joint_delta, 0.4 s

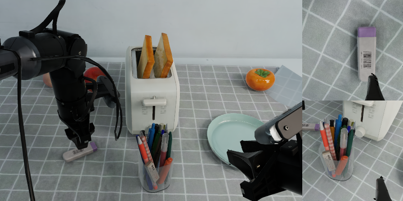R joints 33 58 -29 -2 8 0, 259 -130 192, 69 45 -56, 55 -84 1, 27. L joints -18 115 -91 1 71 41, 378 171 87, -1 5 -100, -89 -46 -1, 39. Camera 16 29 525, 74 -3 -67, -1 -100 3

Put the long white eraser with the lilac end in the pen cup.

R500500500500500500501 L504532479495488498499
